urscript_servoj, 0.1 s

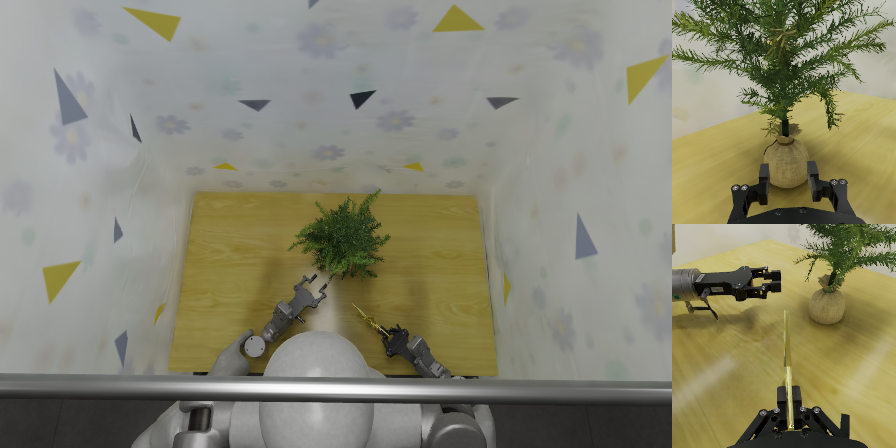R joints -56 26 7 -113 12 -19 39, 213 -148 90, 61 73 -31, 77 -64 0, 5. L joints 12 33 42 -89 -18 -33 -3, 350 47 83, 76 -65 0, -65 -76 0, 36. Camera 72 -11 1331, 35 1 -93, 3 -100 0
servoj([-0.9855, 0.4538, 0.1294, -1.9797, 0.2078, -0.3290, 0.6892]) # right
rq_move(238) # right
servoj([0.2078, 0.5761, 0.7344, -1.5484, -0.3146, -0.5718, -0.0443]) # left
rq_move(125) # left

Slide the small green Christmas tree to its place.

rq_move(255) # right
servoj([0.1876, 0.5586, 0.7391, -1.5326, -0.3129, -0.5556, -0.0482]) # left
